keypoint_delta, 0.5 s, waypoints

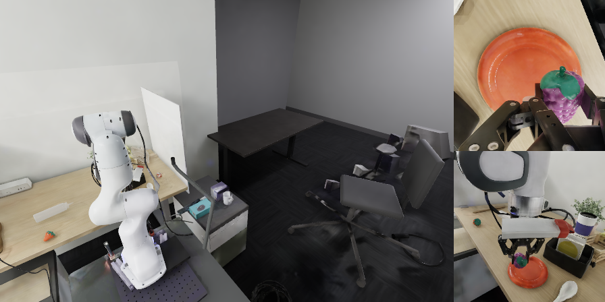R -617 899 1038, 0 100 0, 17 0 -99, 44. Camera 958, 0 48 88, 100 0 0

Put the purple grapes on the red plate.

R504526506506500461494500539
